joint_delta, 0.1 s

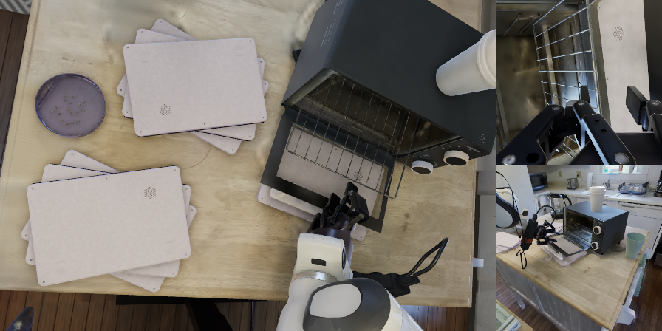R joints -3 1 -8 -160 -145 139 77, 447 -153 104, 67 -52 -52, -41 32 -85, 42. Camera 454 202 735, 7 -26 -96, -3 -97 26

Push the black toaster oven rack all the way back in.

R496540498539494509503501
